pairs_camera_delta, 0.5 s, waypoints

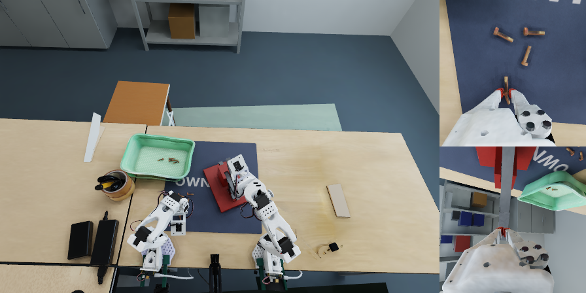R 37 89 733, -44 -36 82, -86 44 -26, 0. L -138 243 839, -5 53 85, 100 -1 6, 8. Camera 871, 2 -52 -85

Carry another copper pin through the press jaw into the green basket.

R: position x=+0 y=+0 z=+0 rotation rx=-0.1 ry=+0.1 rz=+0.0 | L: position x=+117 y=-38 z=-25 rotation rx=+17.0 ry=+17.8 rz=-20.1 grip=-8
